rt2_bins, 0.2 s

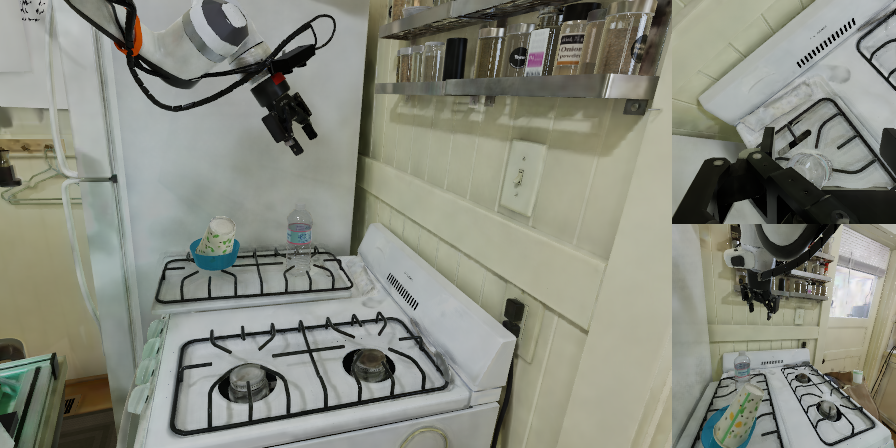R 600 252 358, 55 -18 -81, -67 -67 -31, 77. Camera 260 -556 470, 44 84 -32, 89 -45 6

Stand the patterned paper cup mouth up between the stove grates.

0 115 136 115 133 137 119 31
